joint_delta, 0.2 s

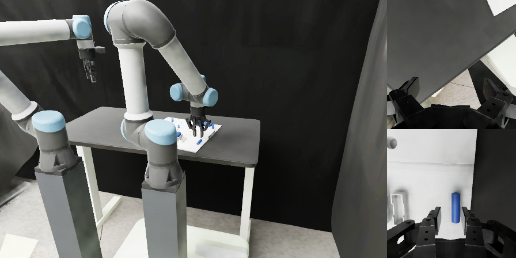R joints -210 -91 141 -140 -90 -21, 365 -307 58, 0 -1 -100, -15 -99 1, 28. L joints -204 -118 115 -88 -89 18, 330 253 326, 2 1 -100, -67 -74 -3, 85. Camera -807 -576 585, 90 22 -38, 24 -97 -1

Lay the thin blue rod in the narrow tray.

R492503504496500493500
